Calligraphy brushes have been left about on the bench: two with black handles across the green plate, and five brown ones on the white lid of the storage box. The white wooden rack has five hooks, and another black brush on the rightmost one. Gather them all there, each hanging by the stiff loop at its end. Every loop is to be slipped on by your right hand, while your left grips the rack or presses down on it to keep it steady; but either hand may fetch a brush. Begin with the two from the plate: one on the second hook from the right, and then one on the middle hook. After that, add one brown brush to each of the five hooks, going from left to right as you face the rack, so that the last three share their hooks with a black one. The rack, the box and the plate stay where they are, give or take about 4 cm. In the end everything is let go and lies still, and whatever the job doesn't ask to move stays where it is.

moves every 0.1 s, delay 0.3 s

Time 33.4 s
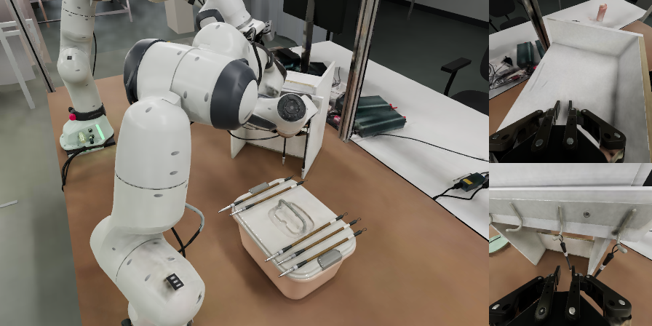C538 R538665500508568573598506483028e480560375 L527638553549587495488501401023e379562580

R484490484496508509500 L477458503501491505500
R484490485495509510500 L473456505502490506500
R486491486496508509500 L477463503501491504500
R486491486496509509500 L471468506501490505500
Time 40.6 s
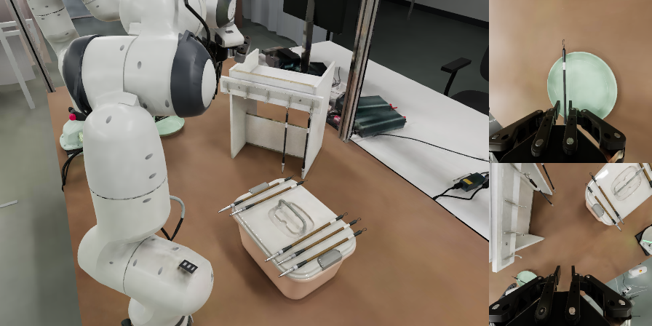C538 R477624489489599502484500401028e464554369 L400703592474590533564542436023e345549571

hold
hold
hold
hold
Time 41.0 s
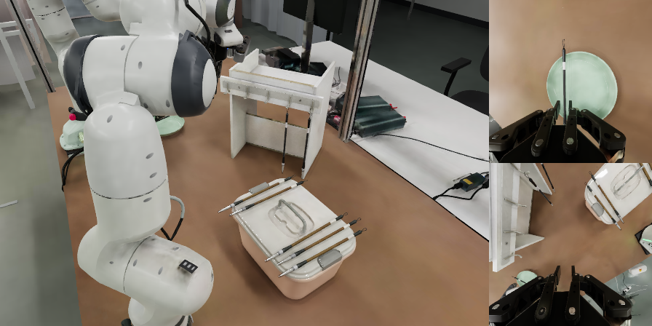C538 R477624489488599502483500401028e464555370 L400703592474591533564542436023e344549571

hold
hold
hold
hold
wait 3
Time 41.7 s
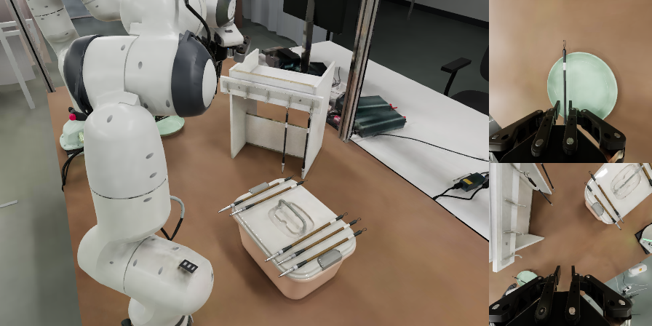C538 R477624489488599502484500401028e465555370 L400703593474591534564542436023e344549571

L497510505
L493521510
L492527511
L491530508498498501500
L493527503497497501500
L496523501497497501500
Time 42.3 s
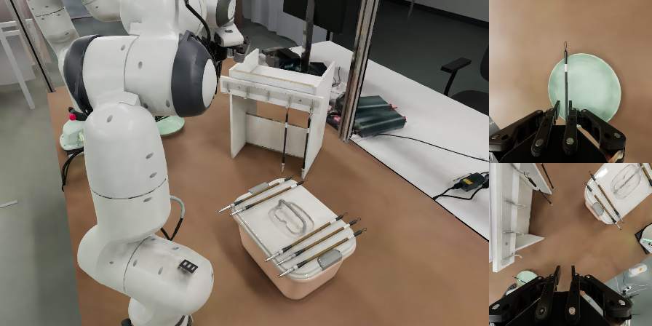C538 R477624489488599502484500401028e465555370 L398705596476590536563543436023e346550572

L499516499497498501500
L501511498
L503507498499499501477
L504505498499499500477
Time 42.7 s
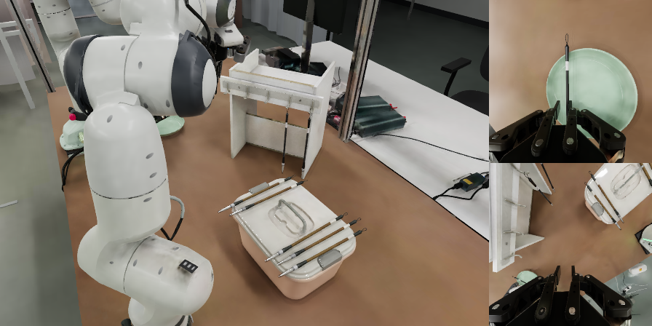C538 R477624489488599502484500401028e465555370 L396711597475590535564542436023e351550576

L504505498499499500481
L504505498499499500491
L504505498499499500493
L504505498499498500494
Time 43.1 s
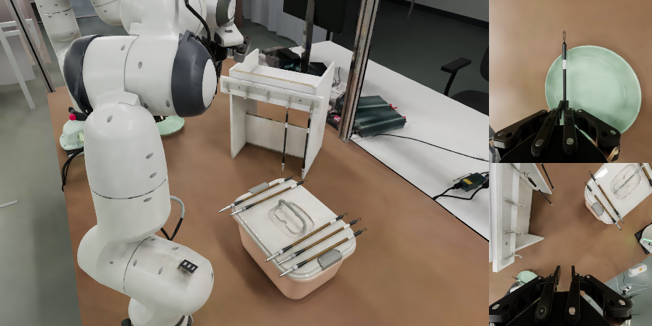C538 R477624489488599502484500401028e465555370 L395712597475590534564542436006e352551577

L504505498499498500494
L504505498
L504505498
L504505498
L504505498
L507494494499500501494
L510484489500501501494
L518471473503505501494
L524458459506510501494
L524455453508512500494
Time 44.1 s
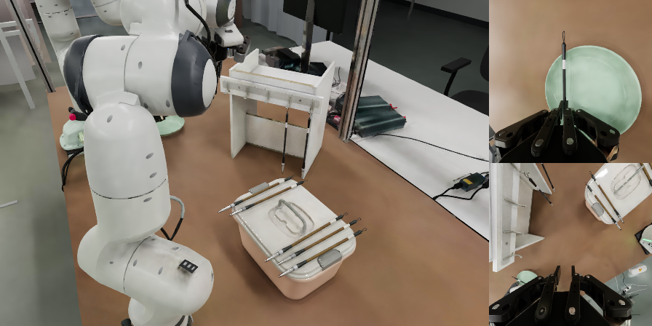C538 R477624489488599502484500401028e465555370 L396711597475591534564542436006e351550575

L521458452508513500494
L516462456507512500494
L509473469505508501494
L508476469504507502494
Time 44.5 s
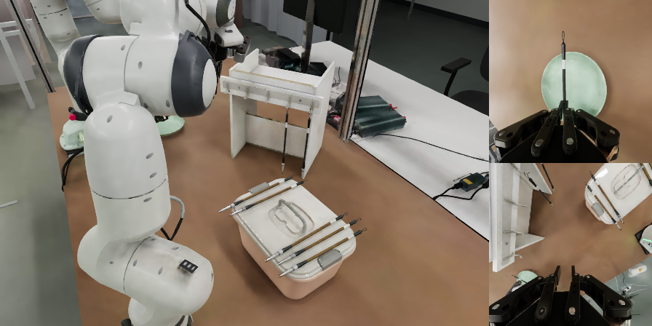C538 R477624489488599502484500401028e465555370 L404702585480589541558544432006e346550570

L508476466504507502494
L510475459504508502494
L507478464503507501494
L507478462503507501494
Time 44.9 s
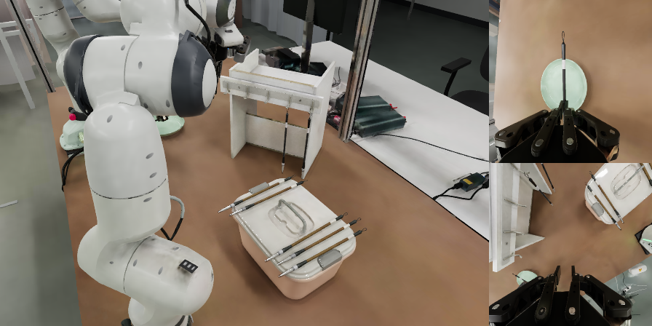C538 R477624489488599502484500401028e465555370 L409696576485587547552547429006e342549566

L507478461503507501494
L509476457504508501494
L505480464503506501494
L506480462503507501494
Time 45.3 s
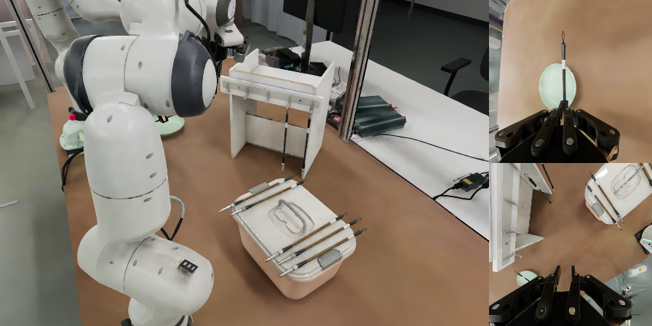C538 R477624489488599502484500401028e465555370 L414690566492586551545549425006e340550565

L506481460502508501494
L509479456503509501494
L506483464503507502494
L508483463503508501494
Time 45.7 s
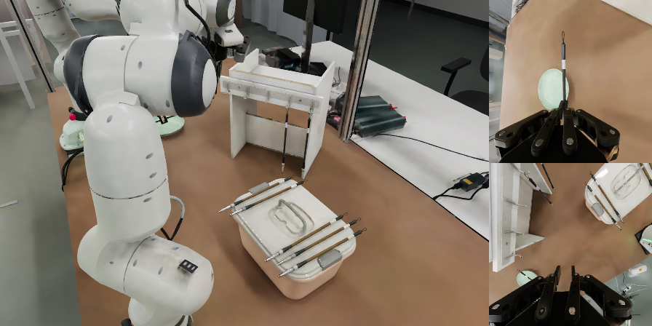C538 R477624489488599502484500401028e464555370 L418685556498585553540549423006e340550563

L510482462503509501494
L512480458503510500494
L509484465503508501494
L509483464503508500494
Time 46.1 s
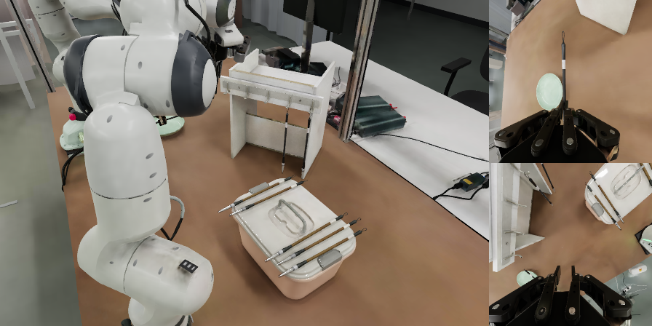C538 R477624489488599502484500401028e464555370 L422680546505584554534549420006e340550563

L511483462502508500494
L513480458502510499494
L509484465502507500494
L510483465502508500494
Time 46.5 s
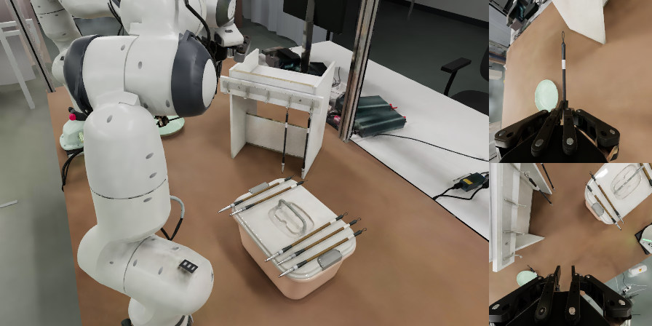C538 R477624489488599502484500401028e464554370 L426675536513583554527550417006e343550562

L512482463502508499494
L515480459502510499494
L510484466502507500494
L512484466501507499494
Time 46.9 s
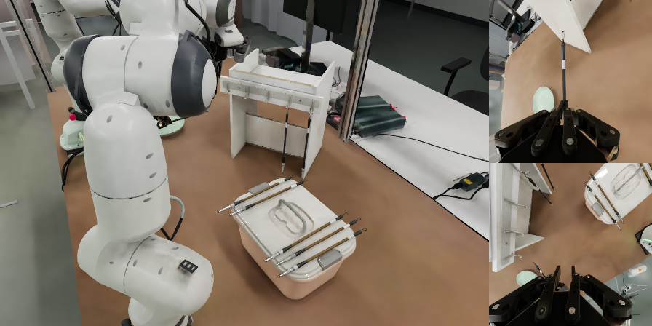C538 R477624489488599502484500401028e464554370 L432670526521582553521549415006e346551562

L514483465501508499494
L518480462500509498494
L512484468501507499494
L514483468500507499494
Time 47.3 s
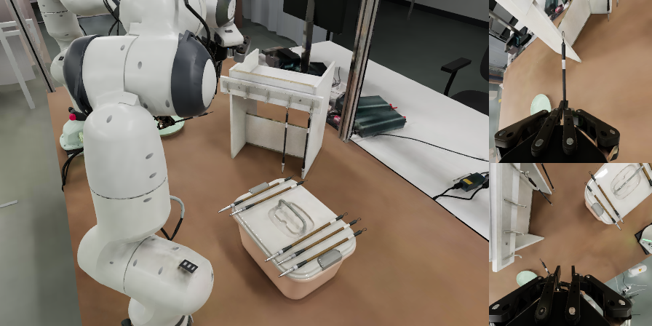C538 R477624489488599502484500401028e464554369 L437665517529582550515548414006e349551561

L518482468500507498494
L522480465500508497494
L516484471500507499494
L519484472499506499494
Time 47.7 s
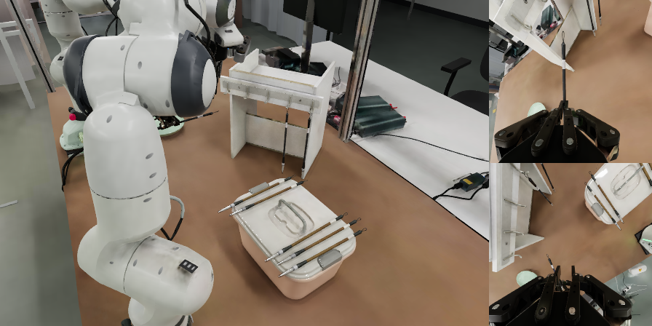C538 R477624489488599502484500401028e464554369 L444660508537581546511546412006e352552561

L523483472499506498494
L527481472498507497494
L522485475498506498494
L530478476496505497494
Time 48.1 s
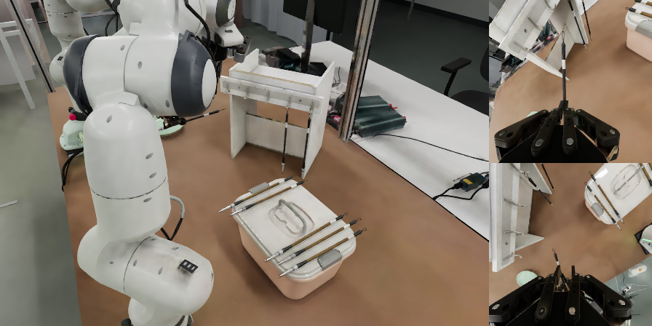C538 R477624489488599502484500401028e464554369 L451654501544579542508543410006e356553560

L539470477494504495494
L532476482495503496494
L520486487497503499494
L508497491499502501494
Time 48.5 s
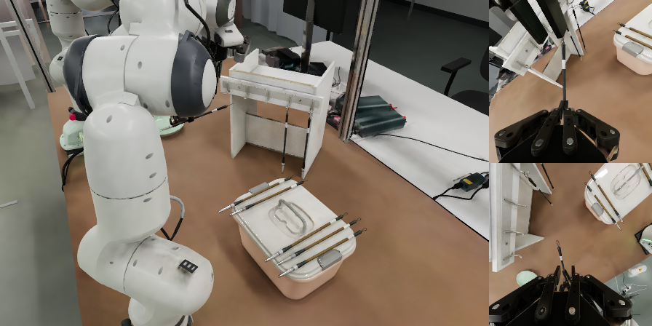C538 R477624489488599502484500401028e464554369 L460647496551577537507540408006e358554560

L501502492500502502494
L500502493500502502494
L500502493500502502494
L499501493
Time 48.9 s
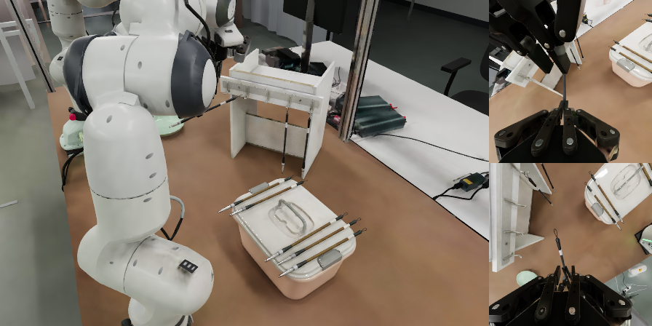C538 R477624489488599502484500401028e464554369 L465643494554577535508537407006e360554560

L499501495
L499500497
hold
hold
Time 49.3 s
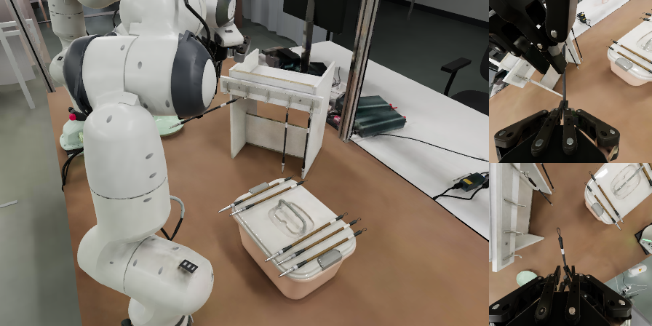C538 R477624489488599502484500401028e464554369 L465643493554577534506537407006e361554560

L499500502
L499500502
L498500502
L498500502
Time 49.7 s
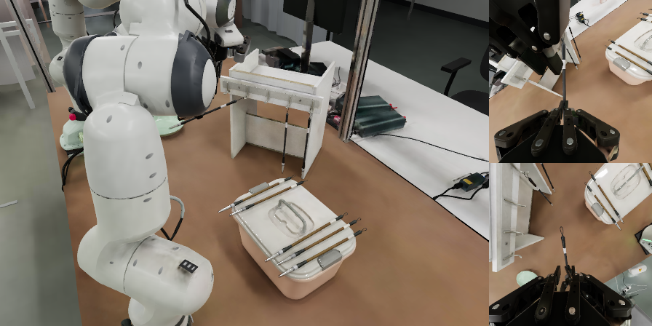C538 R477624489488599502484500401028e464554369 L466643492554577534505537407006e361554560

L498500501
L498500501
L498500501
L498500502
L499500502
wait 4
R505504501494503501500
R510509502487506502500
R515512504481509503500
R519514511478511503500
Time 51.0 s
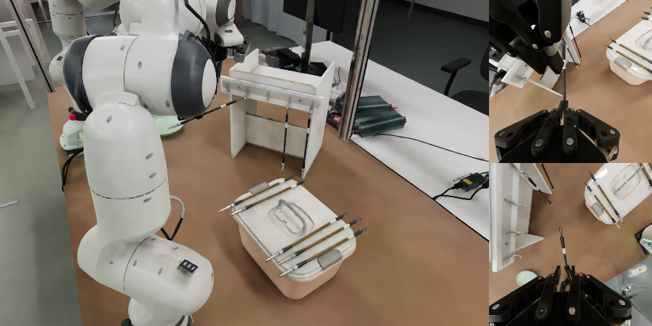C538 R477624489488599501484499401028e465555371 L465643492553578534505537407006e361554560

R520516515478511502500
R519516517480510501500
R515513517484508499500
R512510513490505498500
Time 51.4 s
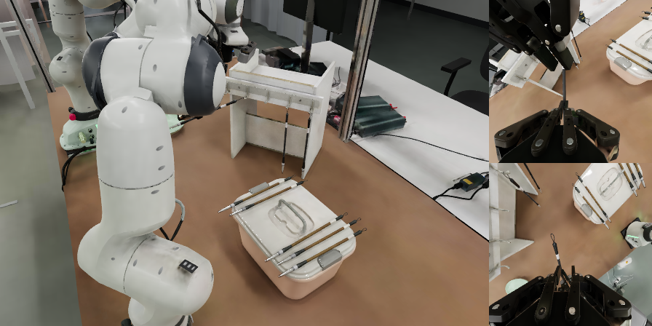C538 R480627486483597484477480405028e469560380 L465643492553578534505537407006e361554560

R509508509494504497500
R508506504496503497500
R507504501497502497500
R507505500497502497500
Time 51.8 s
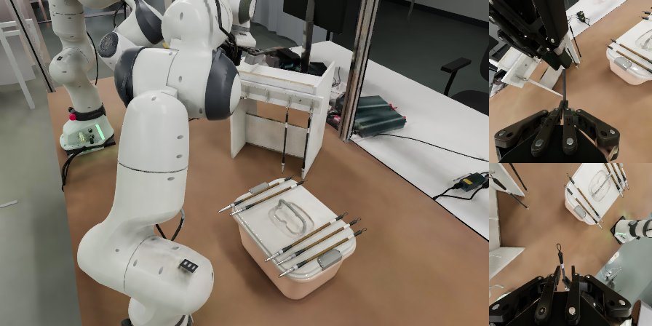C538 R483632489480594474473469409028e474567390 L465643492553578534505537407006e361554560

R507507499497502497500
R507507499498502497500
R506506499498502497500
R505505499498501497472
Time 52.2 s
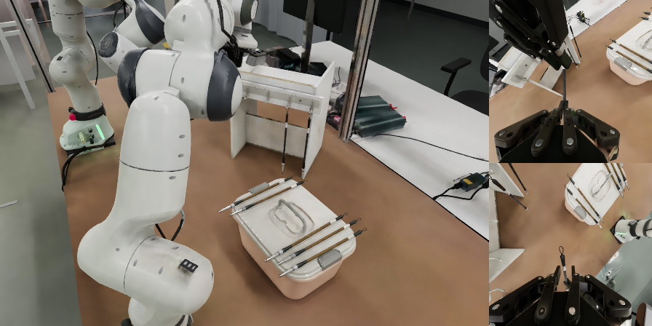C538 R484632489480594474473469409028e474568391 L465643493553577534505537407006e361554560

R504505500498501497472
R504504500498501497475
R504504500498501497486
R503504498498501497493 L500501502
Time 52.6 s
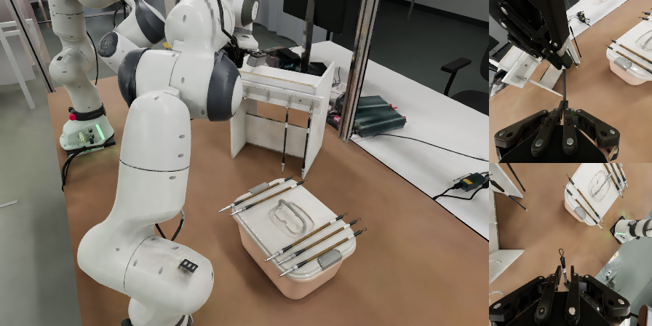C538 R485633489480594474472469409015e474568391 L465643492553577534505537407006e361554560

R504503498498501498493 L500501502
R504503498498501498493 L500501502
R504503498 L500501502
R504503498 L500500502
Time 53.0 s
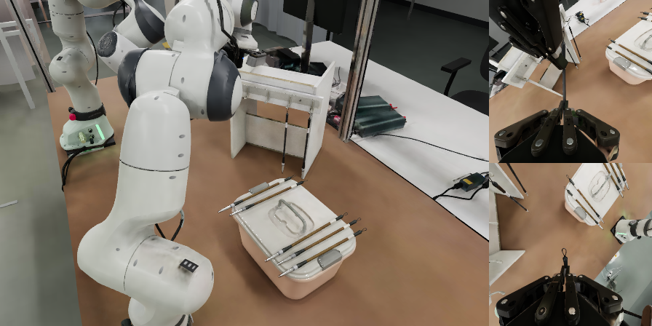C538 R485633489481595474471469409006e474568392 L465643492553578534505537407006e361554560

R504502498 L501500502
R503502498 L501500502
R503502498
R503501498
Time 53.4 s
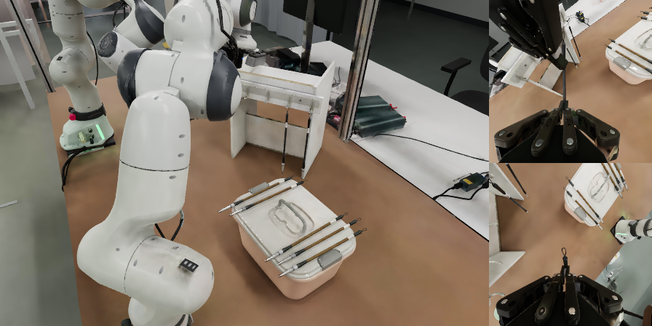C538 R485634489482595473470469410006e474569392 L465643492553578534505537407006e361554560

R503501498
R503501498
R503501498
R503501498
R503501498
R503501498
R503501498 L500500502500499500517
R503501498 L500500502500499500517
R503501499 L500500502500499500516
L499500499500500500506
R500498501 L498500497
R499498501 L498500497
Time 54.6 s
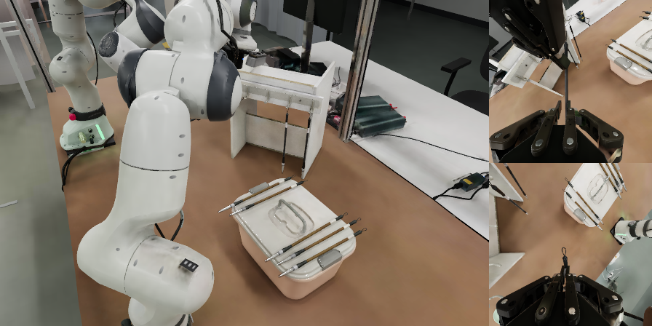C538 R486634488483594472470468410006e474569392 L466643493553578534506537407023e361554560

R499498501 L498500497
R499498501 L498500497
R499498501 L498500497
R499498502 L498500497
R498499502 L499500498
R497499503 L500489500
R497500503 L501478502499501500500
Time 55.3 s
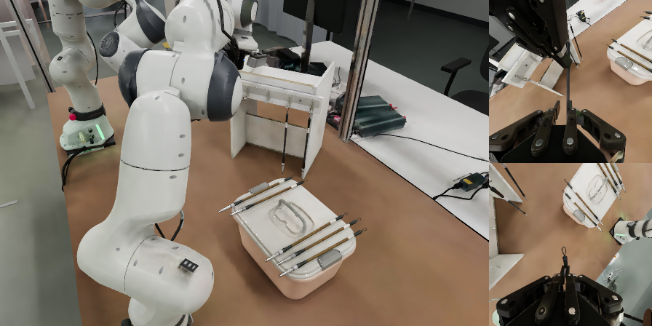C538 R486634488483594472470468410006e474569392 L465643493553578534505537407023e361554560

R506501502504496500494 L509469510498501500500
R514502501506492498494 L518463518497502501500
R523504500509489496494 L527461524497503501500
R521504498508491496494 L525472518497503501500
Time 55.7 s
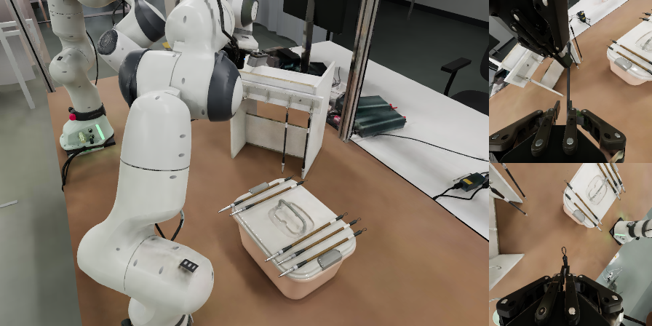C538 R487634488483594472470468410006e474569392 L465640493553578534506537407023e359554561

R528503491509492495494 L528476518496504501500
R535501485511492495494 L530479518495505502500
R543500481513491495494 L534476521495505502500
R536499480510493496494 L530479517495504501500
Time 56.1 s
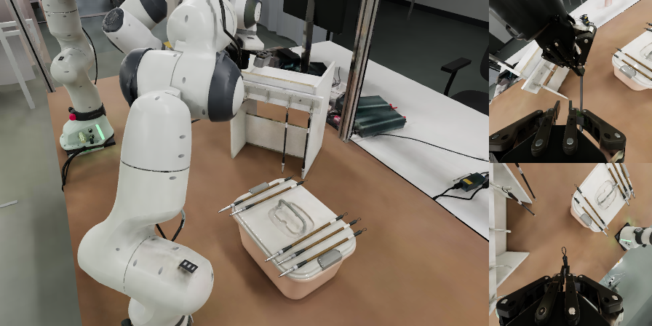C538 R492635490485596478477475406006e475567390 L470630501553578533507535407023e353552562

R533501479511493495494 L532479518495504501500
R529503482512492494494 L533480519495505501500
R530506482514491494494 L536478523494506501500
R523505482511492495494 L532482519495505500500
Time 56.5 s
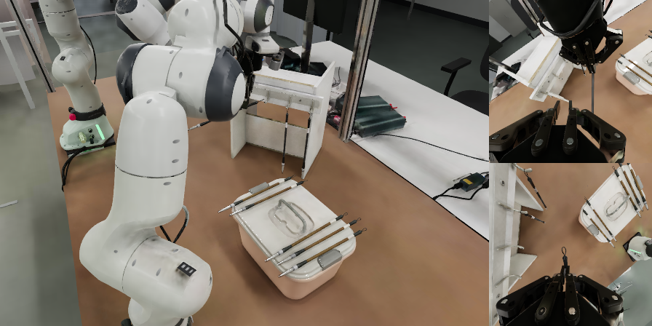C538 R504635488489599487482485403006e475563383 L477624508552580530505532405023e352551564

R518506483510492494494 L533483521495505500500
R513506486510491493494 L535484521494505501500
R512508488511489492494 L538483525493505501500
R509507488509491493494 L534486520495505501500
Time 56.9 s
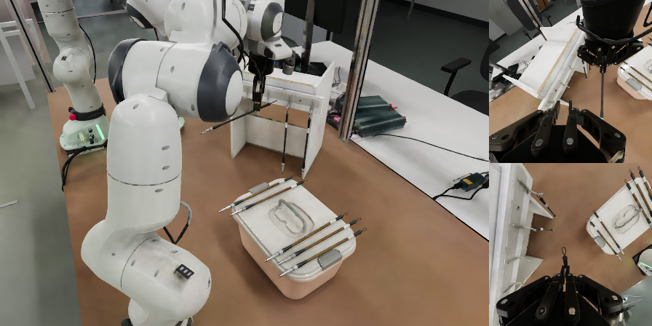C538 R513636487494600497488496401006e474559377 L484619515552582526503528404023e352551565

R508507487509491492494 L536489522494505500500
R507507489509490490494 L538492522493506501500
R507508490509488489494 L543493525492506501500
R506506488507490490494 L539495521494505501500
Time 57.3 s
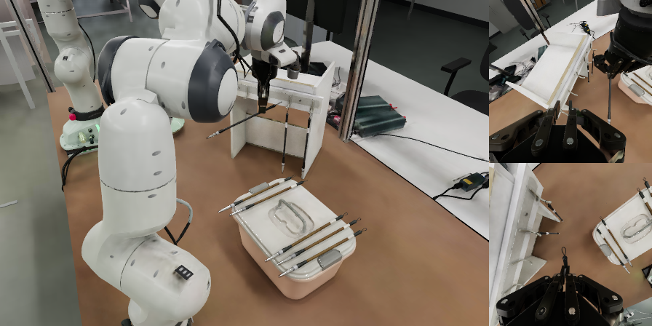C538 R517638487499600506496506400006e472557372 L492614523552583521501524403023e353551567

R504506489506490490494 L541500522493505501500
R504506490507489489494 L543504521493506501500
R504507492507488487494 L547506525492507501500
R502506491506490489494 L541505521493506500500
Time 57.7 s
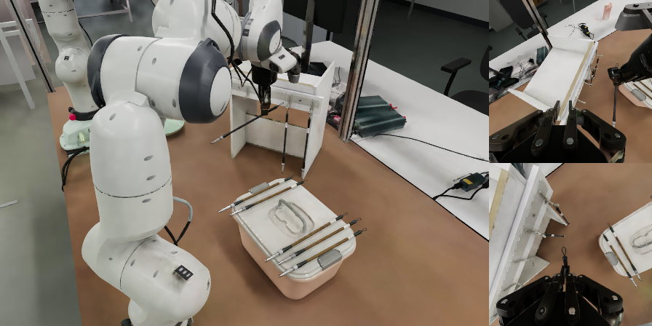C538 R518640488505599514505513401006e470555369 L499612531551584516499519402023e356552569

R499506491505489489494 L542510522492505500500
R497506493506488489494 L542515522492505500500
R497506494506487487494 L545519525492506501500
R496505493505489489494 L539517520493505500500
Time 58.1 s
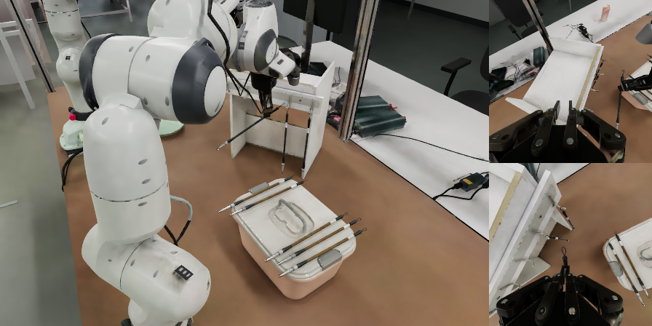C538 R520643489512597520515518403006e469554366 L508613538551586509496513401023e361553572

R495505493505488489494 L539522519493505500500
R495505494505487488494 L538527518494505500500
R495505495506486487494 L538531519494505500500
R493507497506483485494 L536535518494505499500
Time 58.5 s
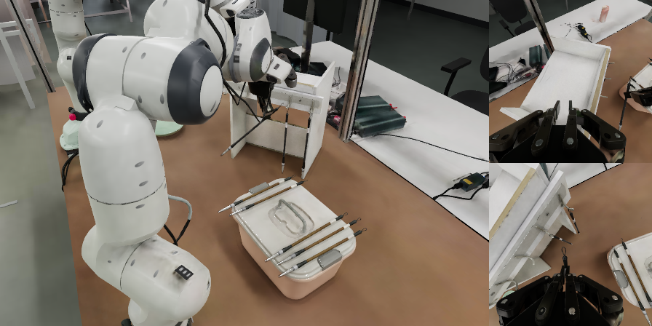C538 R520645491518595526525521406006e468553365 L515618545549587502493507400023e367555575

R491508498507481483494 L533537516494504499500
R489509499507479482494 L527533511496503499500
R488509499506478482494 L521528507497503499500
R487508500506477483494 L517520503498503498500
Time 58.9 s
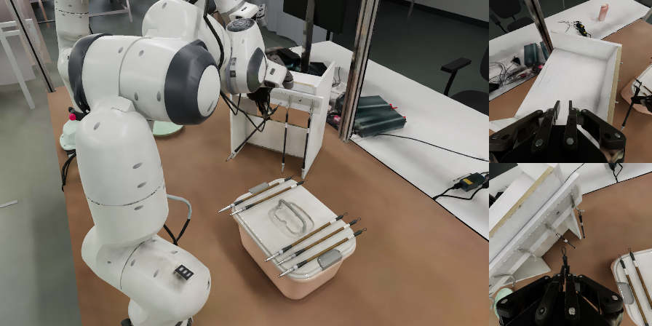C538 R521647493526590534540522411006e467553364 L522627550548587497490502400023e373558579

R487507501506477483494 L514515503499503498500
R489507502505476483494 L512513504
R491508503505477483494 L511514504
R491509506505477485494 L510516505
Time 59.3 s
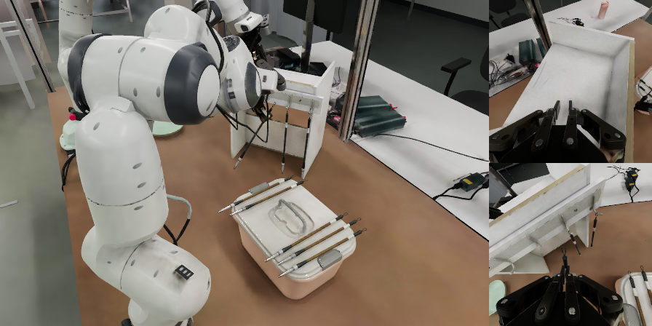C538 R518650496532583546561519423006e467553364 L524634551548588495489500401023e377560580

R490510508505477486494 L510517505
R490508509504481490494 L509520505
R491506509503485493494 L509521505
R491502510503489495494 L509521505
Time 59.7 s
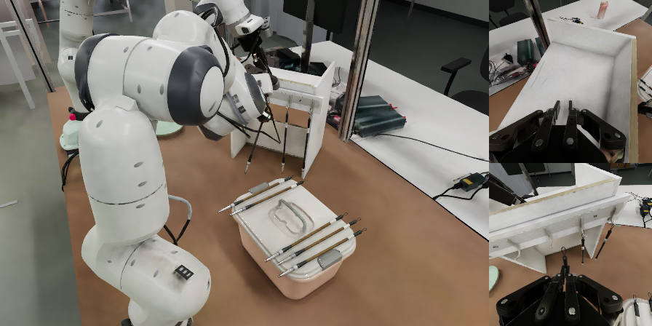C538 R518652499535575556579508440006e469554366 L525636551548588494489499401023e378561581

R490500510502491496494 L509520505
R490500510502492497494 L508520505
R489500509502492498494 L507523505
R489501508502491498494 L506526505
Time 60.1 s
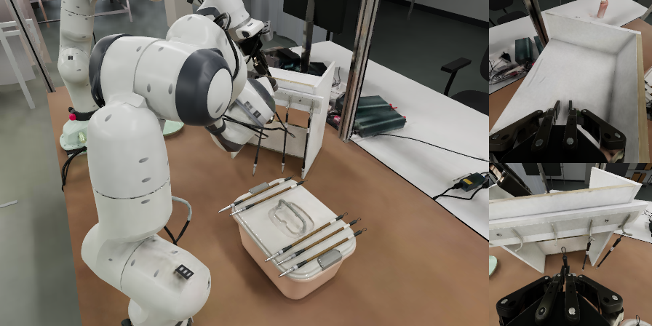C538 R519654501534571561586503448006e472555368 L525639551548587493489498401023e379562581

R490502506502492499494 L506527505
R490502504502494500494 L505527505
R489501502502495500494 L504527505
R488500501502496501494 L504527505
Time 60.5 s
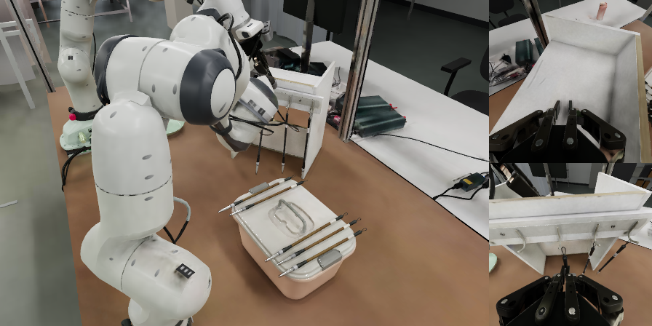C538 R519654504534570563588500453006e473556370 L526639551550586493488498401023e379562581

R487500500501496501494 L504527505
R487500499501496501494 L504527505
R489501498501497501494 L504527505
R493501497 L504527505
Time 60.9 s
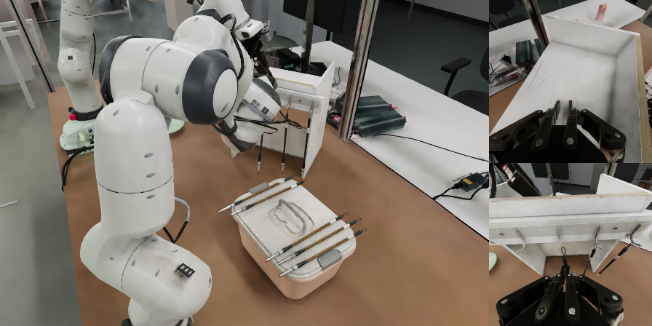C538 R519654504533569564589500454006e473556371 L526639551550586493488499401023e379562581

R496501496 L504527505
R498501496 L504527505
R499501497 L504527505
R499500497 L504527505
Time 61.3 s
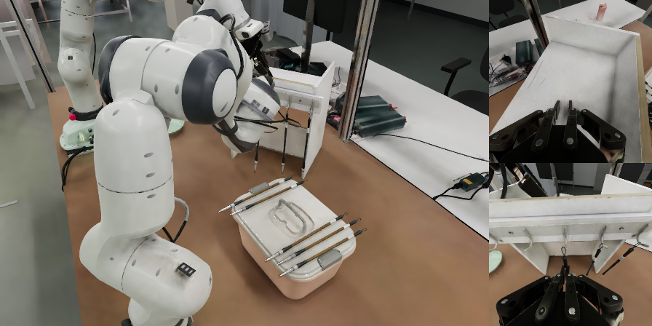C538 R517654505531569566590501457006e473556371 L526639551550586493488499401023e379562581

R500499498 L504527505
R500498499 L504527505
R500498499 L504527505
R500498499 L504527505
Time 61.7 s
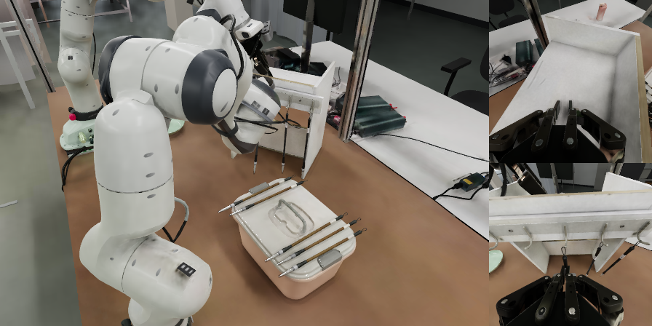C538 R516655504531569565590501457006e473556371 L526639551550586493488499401023e379562581

R500498499 L504527505
R500498499 L504527505
R500498499 L504527505
L504527505
L504527505
L504527505
L504527505
L504527505
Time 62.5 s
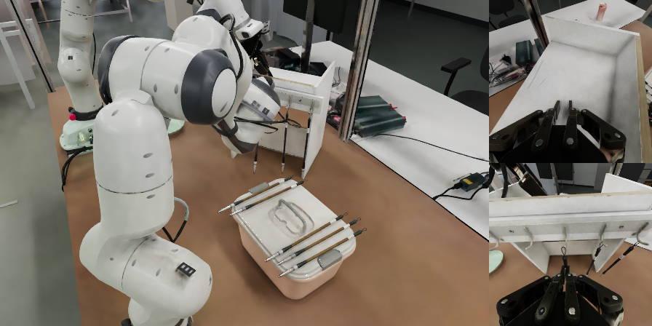C538 R516654504531569566590501457006e473556371 L526639551550586493488499401023e379562581

L504527505
R503503503 L504527505
R505505506 L504527505
R506506508 L504527505
R507508510 L504527505
R506509512 L504527505
R506509514 L504527505
R506508516 L504527505
R506508517 L504527505
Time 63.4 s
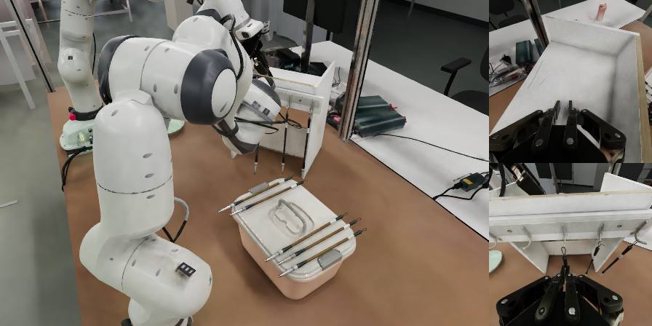C538 R517655504531569565590501456006e473556371 L526639551550586493488499401023e379562581

R506508517 L504527505
R507509517 L504527505
R507509518 L504527505
R507509518 L504527505
